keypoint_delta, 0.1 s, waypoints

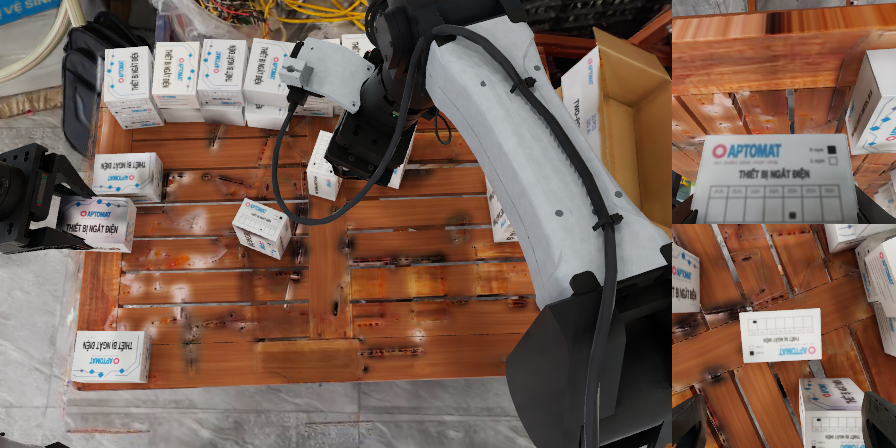R 21 576 294, -31 95 9, 33 2 94, 77. L -277 625 218, 51 86 -2, 4 0 100, 51. Camera 703, 0 95 33, 100 0 0

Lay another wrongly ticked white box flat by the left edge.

R480553500499501495502501503 L504535501523482468531481550
